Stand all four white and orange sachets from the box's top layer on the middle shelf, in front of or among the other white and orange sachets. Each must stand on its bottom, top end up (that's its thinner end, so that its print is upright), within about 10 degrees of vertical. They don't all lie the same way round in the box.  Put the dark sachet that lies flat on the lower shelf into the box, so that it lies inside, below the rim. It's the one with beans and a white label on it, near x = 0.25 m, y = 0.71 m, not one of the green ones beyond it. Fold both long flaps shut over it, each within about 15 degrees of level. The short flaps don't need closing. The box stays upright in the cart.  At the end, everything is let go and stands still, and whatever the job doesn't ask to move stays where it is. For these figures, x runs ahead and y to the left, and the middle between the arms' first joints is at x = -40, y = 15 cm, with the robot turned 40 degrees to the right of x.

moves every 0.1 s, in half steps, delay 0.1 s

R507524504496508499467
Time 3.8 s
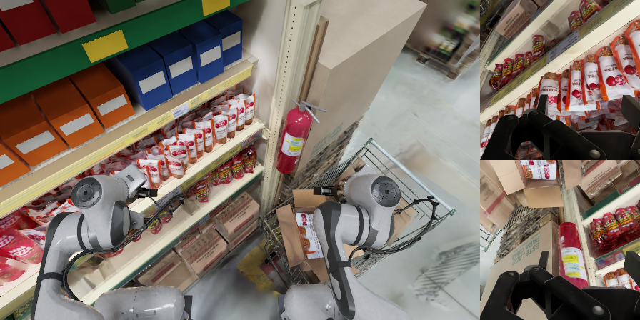C556 R580711361497588547400496502089e565668212 L414712360498588547400497502088e430667211

R514550509494518498467
R524574516491528495470
R533590521490534493479
R540598525488536490488
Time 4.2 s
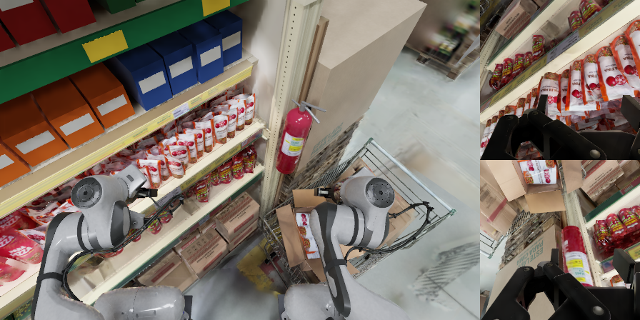C556 R581717361500589545401495509063e563666214 L414712360498588547400497502088e430667211

R542600526487536489500
R542598526487538489500
R542598528487538489500
R533570523490528493500
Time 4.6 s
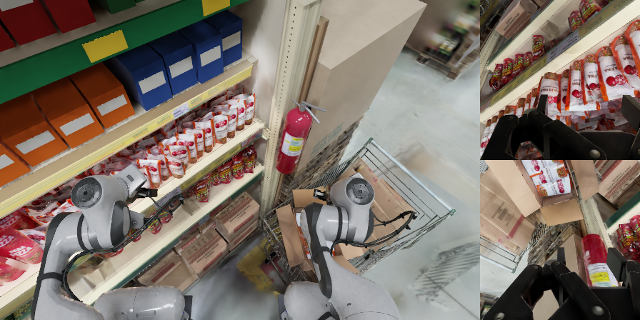C556 R585733364512592538404500529055e556659223 L414712360498588547400497502088e430667211

R533572523490526493500
R535574523489528495500
R536586526489532495500
R529568522491526495500
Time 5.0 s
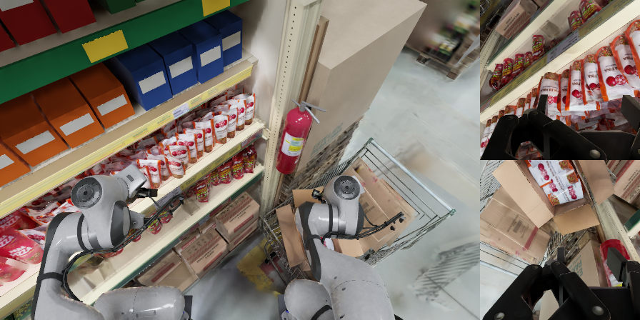C556 R589744366519593532409504542055e553652234 L414712360498588547400497502088e430667211

R528574524490526497500
R530578524488528498500
R533586527487530500500
R529568528489524501500
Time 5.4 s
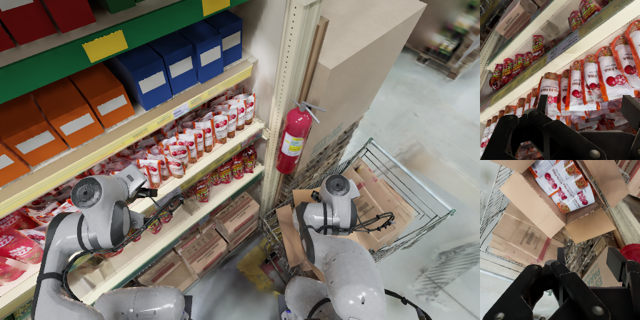C556 R592755366523594524416507554055e552646247 L414712360498588547400497502088e430667211

R527572534488524505500
R528578536487526508500
R530588537486530510500
R523570532489522507500
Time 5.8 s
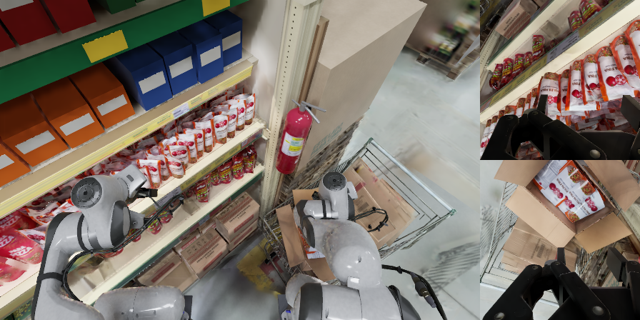C556 R596766368523596515423509564055e554642262 L414712360498588547400497502088e430667211

R523576534490524512500
R525580535489526515500
R527584536489528515500
R528594538488528519500
